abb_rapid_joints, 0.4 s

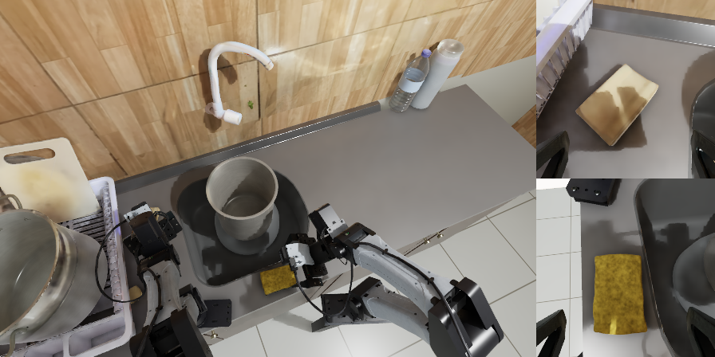R joints 32 61 27 -39 -40 -66, 103 -37 81, -15 67 -73, 97 24 1, 98. L joints 27 54 14 0 -6 -5, 238 371 77, 63 44 -64, 57 -82 0, 98. Camera -89 42 901, 51 -3 -86, -4 -100 1
T_ROB_R: MoveAbsJ [32.1,61.3,27.5,-39.0,-40.1,-65.5], vmax, fine, tool0;
T_ROB_R: g_MoveTo 98.2;
T_ROB_L: MoveAbsJ [26.9,54.1,14.1,0.0,-6.1,-4.7], vmax, fine, tool0;
T_ROB_L: g_MoveTo 98.2;

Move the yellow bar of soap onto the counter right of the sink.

T_ROB_R: MoveAbsJ [32.7,61.1,27.3,-39.9,-41.8,-65.4], vmax, fine, tool0;
T_ROB_L: MoveAbsJ [26.8,54.2,13.8,1.0,-6.6,-5.2], vmax, fine, tool0;
